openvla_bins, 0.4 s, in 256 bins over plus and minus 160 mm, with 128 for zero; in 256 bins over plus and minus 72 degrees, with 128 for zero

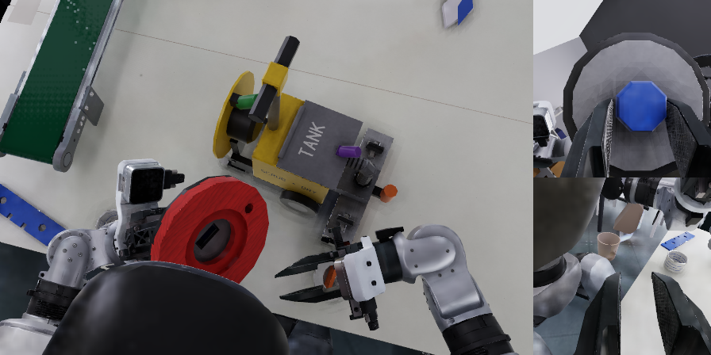R 24 128 586, -96 25 13, -23 -97 11, 20. L -73 46 488, 65 -20 -73, -73 7 -68, 34. Camera 761, 0 -28 -96

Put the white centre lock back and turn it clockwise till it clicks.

156 135 161 174 159 108 47 131 130 162 109 101 107 61
